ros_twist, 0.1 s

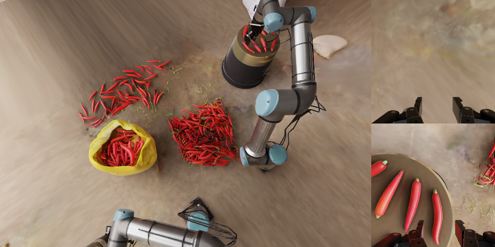R 612 -583 400, 0 -1 -100, -2 100 -1, 50. L 220 689 217, 0 0 -100, -76 65 0, 49. Camera 200 232 1328, 24 -19 -95, -61 -79 0

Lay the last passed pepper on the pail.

right_twist: {linear: {x: 0.012, y: -0.046, z: 0.071}, angular: {x: -0.08, y: -0.47, z: -0.33}}
right_gripper: {position: 0.050}
left_twist: {linear: {x: 0.000, y: 0.000, z: 0.000}, angular: {x: 0.00, y: 0.00, z: 0.00}}
left_gripper: {position: 0.050}
